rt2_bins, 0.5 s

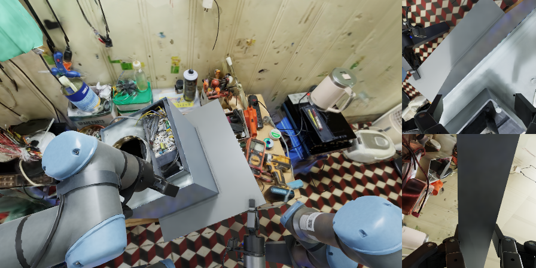R 218 -128 194, 96 -21 18, -6 47 88, 39. L 284 190 396, 3 -41 -91, 60 74 -31, 87. Camera 122 165 979, 46 -16 -87, -17 -98 9

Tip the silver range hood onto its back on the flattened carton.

0 128 128 128 128 128 128 254 130 127 128 128 128 128 1
